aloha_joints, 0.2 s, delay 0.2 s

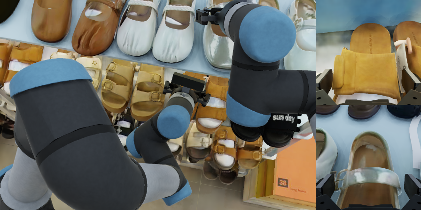R joints -171 -89 106 -151 -87 -3, 592 -38 716, 68 16 -71, 23 -97 0, 85. L joints -232 -59 130 -196 -60 -34, 544 7 386, 70 -9 -71, -13 -99 0, 85. Camera 114 24 1300, 35 7 -93, 20 -98 0
[-4.045, -1.037, 2.272, -3.429, -1.054, -0.595, 1.00, -2.986, -1.561, 1.848, -2.632, -1.523, -0.054, 1.00]

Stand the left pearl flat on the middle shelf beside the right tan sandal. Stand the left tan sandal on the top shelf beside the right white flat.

[-4.043, -1.037, 2.273, -3.436, -1.059, -0.596, 0.39, -2.988, -1.562, 1.851, -2.644, -1.519, -0.054, 0.36]
